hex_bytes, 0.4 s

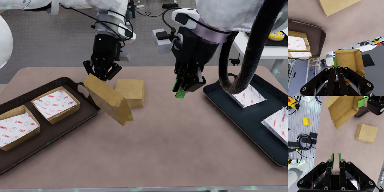R 97 365 440, -25 97 -3, -20 -3 98, 22. L -144 409 505, -16 69 -71, 94 -11 -32, 2. Camera 564, 0 66 75, 100 0 0

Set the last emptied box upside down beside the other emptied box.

CA2914838901926403BE97DE76A7D381A73C7A5F92
